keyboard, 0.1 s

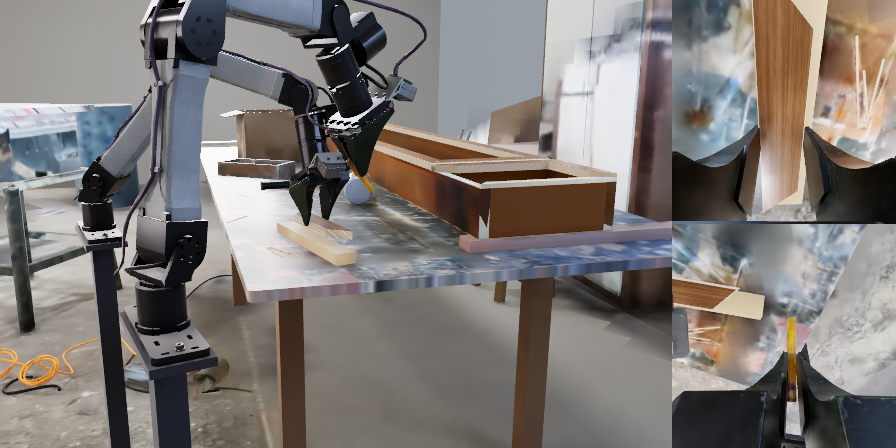R 42 147 1059, 38 88 29, 59 1 -81, 7. L -40 276 1244, 15 93 -35, -89 -2 -45, 37. Camera 331, 0 23 97, 100 1 0

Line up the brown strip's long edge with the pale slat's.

R> x7 L> a3 f2 s2 x37
